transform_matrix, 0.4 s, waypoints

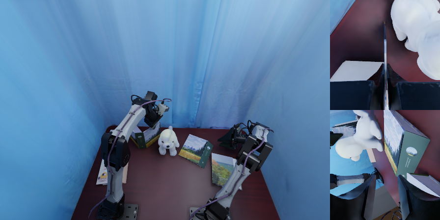R 370 -335 100, 34 83 -45, -21 -40 -89, 36. L 418 80 165, 27 -29 -92, -71 -71 2, 2. Camera -115 -22 881, 69 4 -72, 5 -100 -1
right matrix: 0.917 -0.209 0.341 0.370 -0.398 -0.395 0.828 -0.335 -0.038 -0.895 -0.445 0.100; gripper: 0.036
left matrix: 0.655 -0.706 0.267 0.418 -0.644 -0.708 -0.291 0.080 0.395 0.019 -0.919 0.165; gripper: 0.002

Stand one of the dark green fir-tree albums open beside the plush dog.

right matrix: 0.915 -0.211 0.343 0.370 -0.400 -0.389 0.830 -0.335 -0.042 -0.897 -0.440 0.100; gripper: 0.037
left matrix: 0.664 -0.700 0.263 0.418 -0.647 -0.714 -0.268 0.082 0.376 0.008 -0.927 0.163; gripper: 0.000
